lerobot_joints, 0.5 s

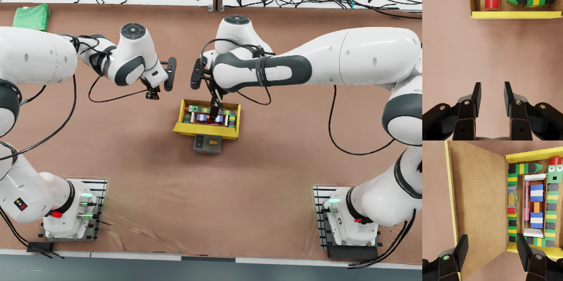R joints 33 16 21 -112 17 124 -39, 296 -7 205, -31 17 -93, 94 -11 -33, 64. L joints -43 8 7 -135 -1 143 58, 410 221 134, 0 0 -100, -100 9 0, 32. Camera -142 -15 1094, 35 1 -94, 2 -100 -1
{"right_j1.pos": 33.3, "right_j2.pos": 16.4, "right_j3.pos": 21.0, "right_j4.pos": -112.5, "right_j5.pos": 17.4, "right_j6.pos": 124.5, "right_j7.pos": -38.7, "right_grip.pos": 73, "left_j1.pos": -42.9, "left_j2.pos": 7.9, "left_j3.pos": 6.9, "left_j4.pos": -135.4, "left_j5.pos": -1.0, "left_j6.pos": 143.5, "left_j7.pos": 58.3, "left_grip.pos": 36}

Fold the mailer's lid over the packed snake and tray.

{"right_j1.pos": 32.2, "right_j2.pos": 10.9, "right_j3.pos": 22.9, "right_j4.pos": -120.2, "right_j5.pos": 22.3, "right_j6.pos": 127.0, "right_j7.pos": -42.4, "right_grip.pos": 73, "left_j1.pos": -42.9, "left_j2.pos": 7.9, "left_j3.pos": 6.9, "left_j4.pos": -135.4, "left_j5.pos": -1.0, "left_j6.pos": 143.5, "left_j7.pos": 58.3, "left_grip.pos": 36}
